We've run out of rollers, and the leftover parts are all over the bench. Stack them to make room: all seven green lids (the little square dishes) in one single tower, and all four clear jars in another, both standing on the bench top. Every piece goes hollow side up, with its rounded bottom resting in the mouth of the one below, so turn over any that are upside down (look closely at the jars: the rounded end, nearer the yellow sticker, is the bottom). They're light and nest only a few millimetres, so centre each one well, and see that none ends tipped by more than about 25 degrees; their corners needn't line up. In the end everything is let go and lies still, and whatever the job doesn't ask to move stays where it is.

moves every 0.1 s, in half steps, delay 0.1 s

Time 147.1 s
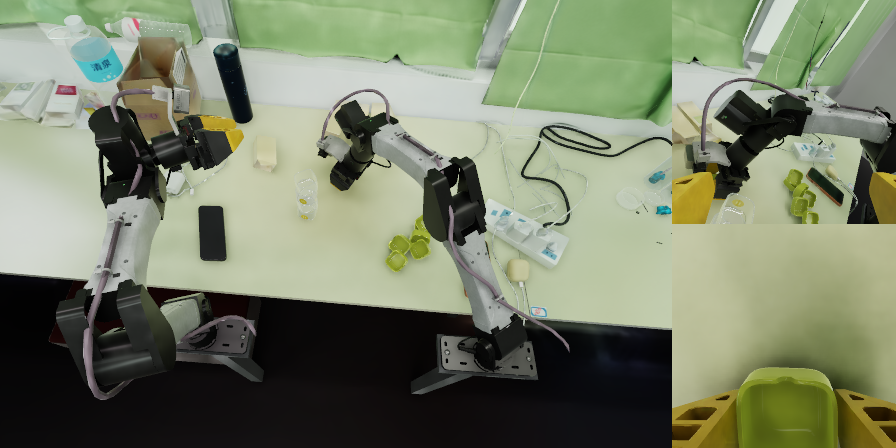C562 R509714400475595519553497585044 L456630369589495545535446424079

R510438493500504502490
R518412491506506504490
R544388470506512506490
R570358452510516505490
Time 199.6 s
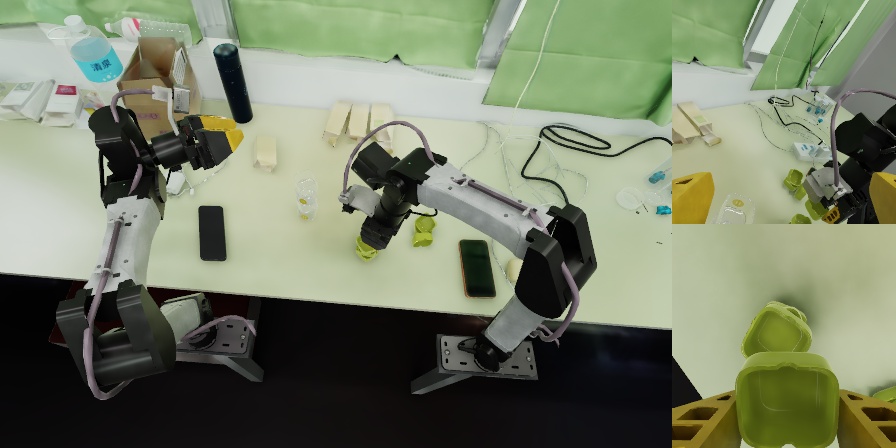C562 R527688345489599510547496588043 L456630369589495545535446424079

R494506494498494500490
R496506492498494500490
R496504492
R496504492
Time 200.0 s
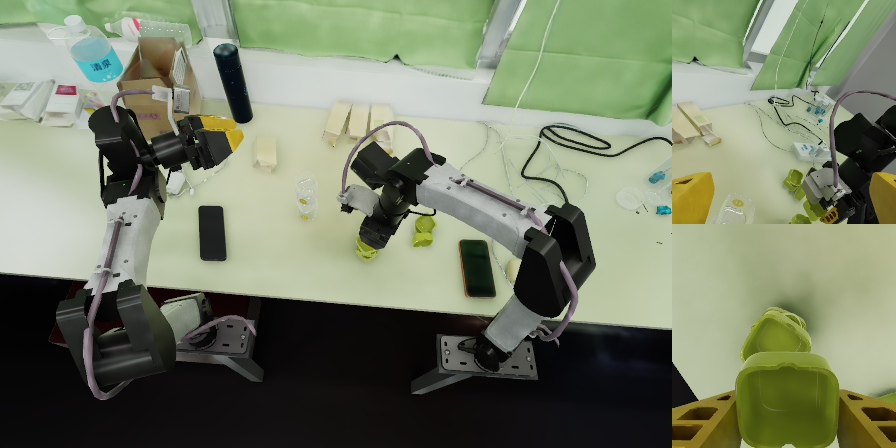C562 R527689346488599510546496589043 L456630369589495545535446424079

R496504492
R496502492
R498500496
hold
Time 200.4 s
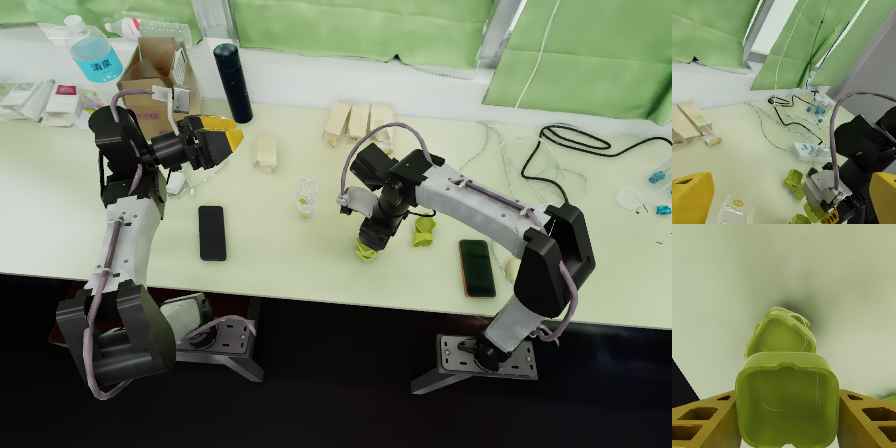C562 R526689345488599509545497589043 L456630369589495545535446424079

hold
hold
R496504498
R494510498
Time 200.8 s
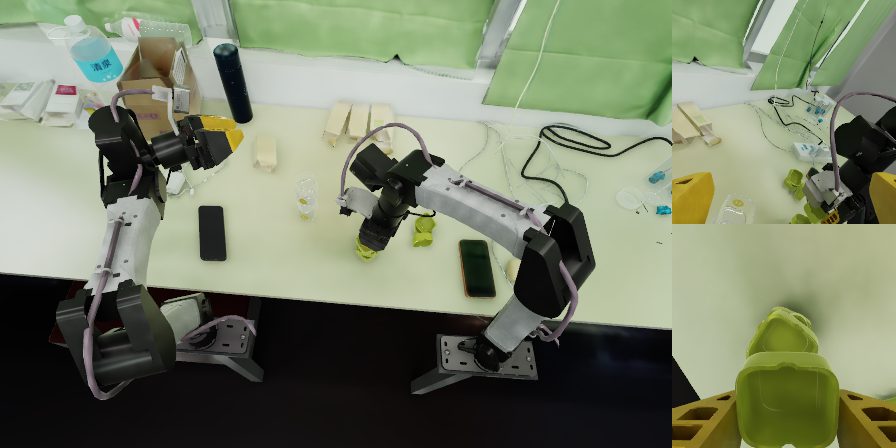C562 R526689345488599509544497590043 L456630369589495545535446424079

R492514496
R492514496
R494518496
R496522498
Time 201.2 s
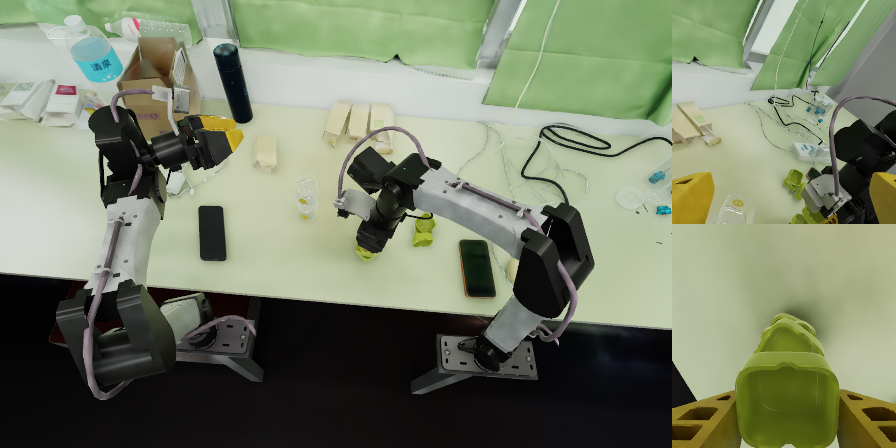C562 R525691345487599510543497590043 L456630369589495545535446424079

R500522498
R500520498
R502518500
R502520500
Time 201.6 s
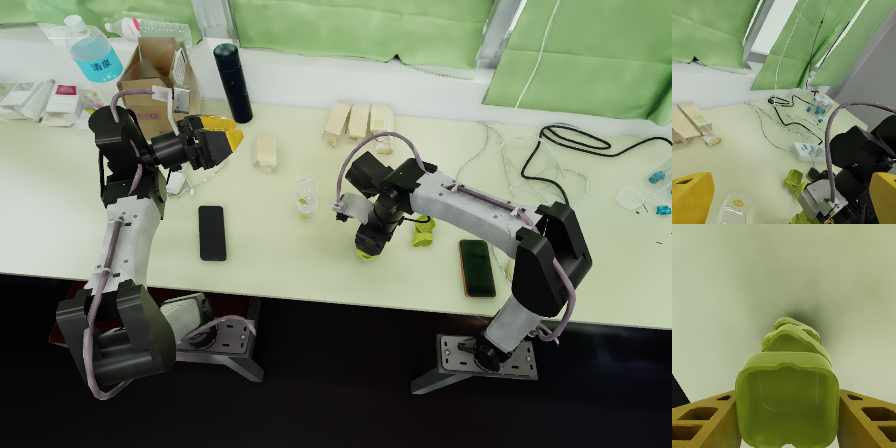C562 R524694344487599510542497591043 L456630369589495545535446424079

R502514500498506498490
R502510500498506498490
R500506500
R502504500
